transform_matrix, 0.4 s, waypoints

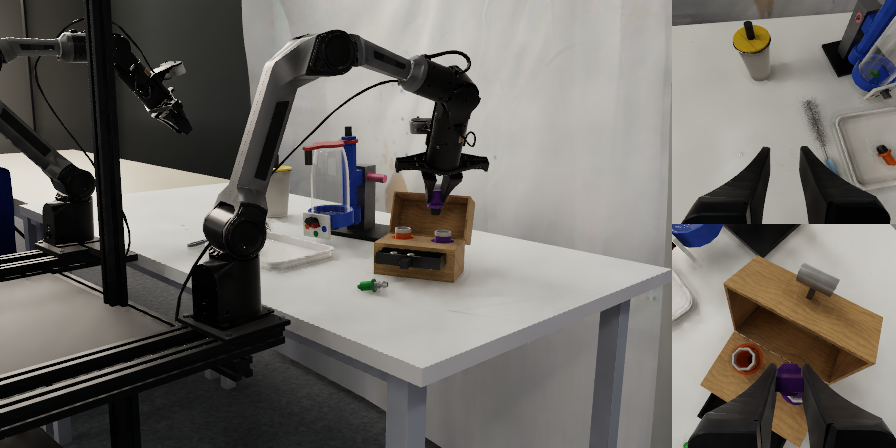R 449 -284 146, 30 42 -86, 81 -58 0, 19. L 245 278 248, 67 -4 -74, -9 -100 -3, 25. Camera -523 -1103 349, 65 73 -20, 75 -66 0
right matrix: 0.495 0.815 0.302 0.449 0.698 -0.580 0.420 -0.284 0.517 0.003 -0.856 0.146; gripper: 0.019
left matrix: 0.739 -0.088 0.668 0.245 -0.085 -0.996 -0.037 0.278 0.668 -0.029 -0.743 0.248; gripper: 0.025

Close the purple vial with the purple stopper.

right matrix: 0.490 0.818 0.301 0.449 0.709 -0.575 0.409 -0.297 0.508 0.013 -0.862 0.135; gripper: 0.000
left matrix: 0.739 -0.089 0.667 0.245 -0.085 -0.996 -0.039 0.278 0.668 -0.028 -0.744 0.248; gripper: 0.026
